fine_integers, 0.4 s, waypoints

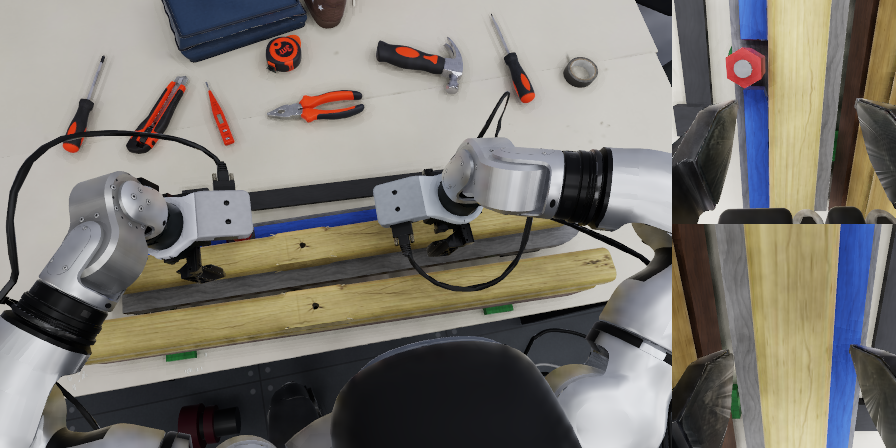R 240 -101 100, -1 17 -99, 100 -4 -2, 65. L 255 169 140, 0 -28 -96, -100 1 0, 65. Camera 86 52 682, 30 -6 -95, -19 -98 0
24047,-10090,10031,-21695,-20844,-1589,6537,25502,16861,13989,20615,-20801,2982,6520

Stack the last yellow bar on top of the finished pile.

23935,-9900,10228,-21504,-20888,-1725,6556,25311,20176,13241,20995,-21741,1413,6628
